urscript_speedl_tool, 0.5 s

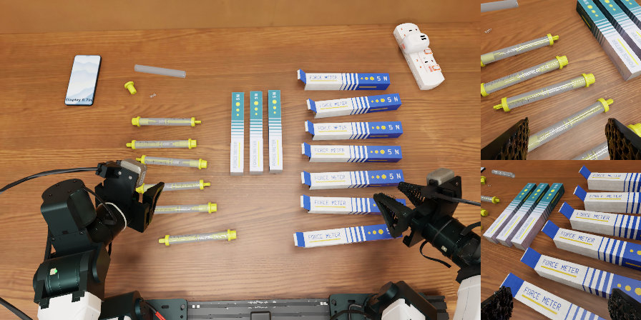R 281 629 154, -48 48 74, 88 22 43, 64. L -193 646 181, 34 60 73, 92 -3 -40, 51. Camera 801, -1 94 34, 100 1 0

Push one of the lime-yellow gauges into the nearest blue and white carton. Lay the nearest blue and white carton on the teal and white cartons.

speedl(in_tool([-0.012, -0.007, -0.019, 0.40, -0.40, -0.28]), a=5) # right
rq_move(101) # right
speedl(in_tool([0.021, 0.026, 0.027, -0.33, -0.41, 0.29]), a=5) # left
rq_move(126) # left
